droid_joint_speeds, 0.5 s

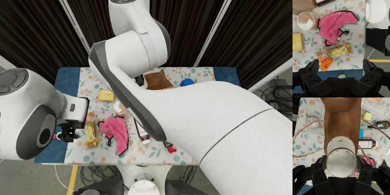R joints 18 5 12 -104 -1 109 56, 514 37 339, -1 0 -100, -95 -33 1, 56. L joints -1 -41 0 -155 0 113 45, 325 247 298, -2 0 -100, -100 0 2, 85. Camera 198 -21 880, 39 3 -92, 4 -100 -1

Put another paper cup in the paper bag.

[0.00, 0.00, 0.00, 0.01, 0.00, 0.00, 0.01, 0.17, 0.00, 0.00, 0.00, 0.00, 0.00, 0.00, 0.00, 0.00]
